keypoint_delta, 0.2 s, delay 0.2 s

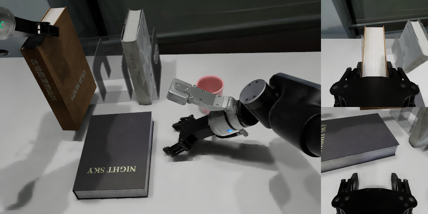R -67 658 528, -76 60 26, 32 0 95, 67. L -311 389 631, 13 67 73, 99 -1 -16, 42. Camera 675, -11 71 69, 99 15 0

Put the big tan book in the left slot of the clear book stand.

R500500500502500504499500496 L516521569443501509524500492
